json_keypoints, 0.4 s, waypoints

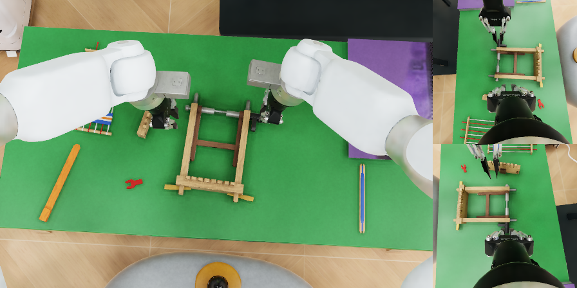R 562 -70 276, -1 20 -98, 100 -6 -3, 16. L 525 118 308, 1 -21 -98, -100 0 -1, 21. Camera 172 -2 1461, 26 2 -97, 9 -100 0
{"right": {"points": [563.7, -94.1, 393.6, 544.2, -69.2, 276.5, 580.0, -71.2, 275.6]}, "left": {"points": [523.4, 142.6, 425.5, 504.4, 117.9, 307.8, 545.5, 117.7, 308.4]}}

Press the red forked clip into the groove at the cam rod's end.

{"right": {"points": [563.8, -93.9, 393.8, 552.2, -69.5, 276.5, 572.1, -70.7, 275.9]}, "left": {"points": [392.3, 190.0, 423.1, 371.7, 184.6, 303.2, 412.3, 195.7, 303.1]}}
